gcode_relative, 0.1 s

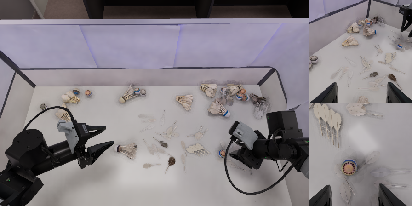R 285 -292 87, 20 38 -90, 80 -60 -8, 50. L 299 129 208, 46 -84 -29, -85 -51 12, 51. Camera 142 -10 763, 43 -1 -90, -1 -100 0

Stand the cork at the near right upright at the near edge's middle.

T1 G91 G1 X0.0 Y0.0 Z0.0 A0.0 B0.2 C0.0 S49.4
T2 G91 G1 X0.5 Y-4.5 Z-0.1 A-1.0 B-1.2 C-1.3 S50.0
